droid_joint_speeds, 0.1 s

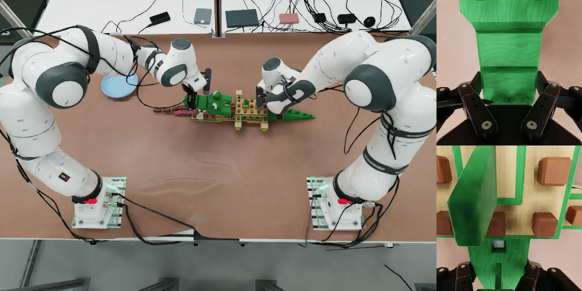R joints 47 17 -14 -137 -17 142 -40, 397 -313 35, -2 -27 -96, 100 -5 0, 59. L joints -31 21 -13 -119 5 140 46, 422 112 101, -2 -3 -100, -100 6 2, 75. Camera -268 -27 1087, 42 2 -91, 0 -100 -2

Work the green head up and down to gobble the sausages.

[-0.03, -0.11, -0.16, -0.18, -0.09, 0.11, -0.09, 0.79, 0.00, 0.00, 0.00, 0.00, 0.00, 0.00, 0.00, 0.60]
